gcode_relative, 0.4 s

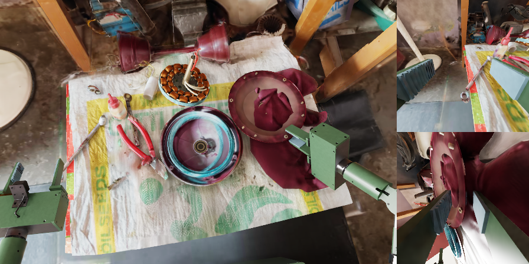R 503 -231 54, 72 39 -57, -50 -27 -82, 32. L 465 395 97, 92 -1 -38, 0 -100 2, 86. Camera 287 72 743, 34 -7 -94, -11 -99 4

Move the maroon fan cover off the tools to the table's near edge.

T1 G91 G1 X15.8 Y7.8 Z-9.5 A0.0 B0.0 C0.0 S27.9
